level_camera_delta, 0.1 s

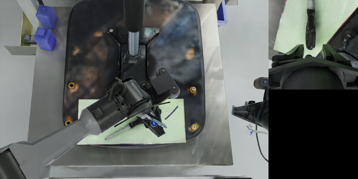R 322 792 203, 5 88 48, -99 0 11, 23. L 42 801 197, 23 96 13, -49 0 87, 36. Camera 919, 0 95 30, 100 0 0

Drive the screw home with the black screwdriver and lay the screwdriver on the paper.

R500500500500500500501 L499495494501503500501
